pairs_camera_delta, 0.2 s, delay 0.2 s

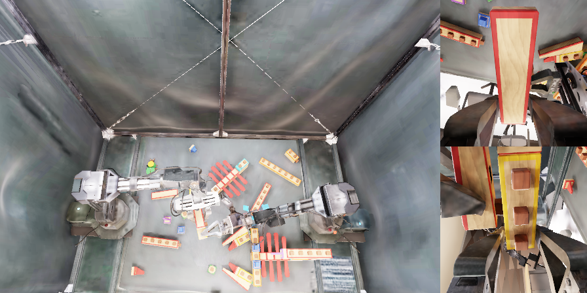R -61 327 973, -96 24 -13, 0 46 89, 30. L -76 267 955, 2 73 68, 97 -17 15, 31. Camera 1235, 2 -43 -90

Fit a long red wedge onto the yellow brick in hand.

R: position x=-1 y=-6 z=-15 rotation rx=+0.0 ry=-1.7 rz=+0.8 grip=-30 | L: position x=+0 y=+8 z=+18 rotation rx=-0.9 ry=-1.0 rz=+0.8 grip=-31
